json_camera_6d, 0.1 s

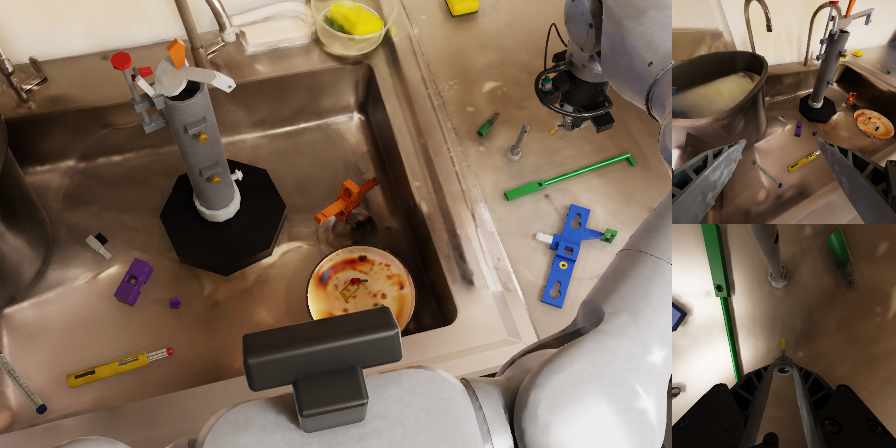R 370 -161 1106, 9 41 91, -33 -85 41, 20. L -451 140 802, 11 -43 89, 99 12 -7, 83. Camera 1115, 0 -44 -90
{"right": {"position": [0.370, -0.161, 1.106], "rotation": [-0.938, 0.340, -0.063, -0.335, -0.847, 0.413], "gripper": 0.020}, "left": {"position": [-0.451, 0.140, 0.802], "rotation": [0.080, -0.892, -0.444, 0.990, 0.122, -0.068], "gripper": 0.083}}

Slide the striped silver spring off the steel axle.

{"right": {"position": [0.371, -0.160, 1.114], "rotation": [-0.942, 0.330, -0.069, -0.327, -0.847, 0.418], "gripper": 0.000}, "left": {"position": [-0.451, 0.140, 0.802], "rotation": [0.080, -0.892, -0.444, 0.990, 0.122, -0.068], "gripper": 0.083}}
